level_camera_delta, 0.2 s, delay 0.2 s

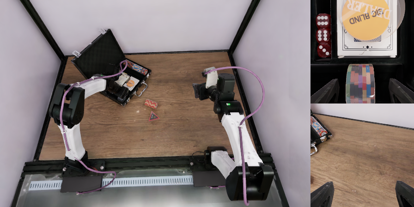R 208 691 492, -26 52 82, 95 0 30, 69. L -205 892 580, 23 91 34, 84 -1 -54, 56. Camera 923, -1 87 49, 100 1 0

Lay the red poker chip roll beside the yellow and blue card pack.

R500500500500500500501 L532423486500496500501
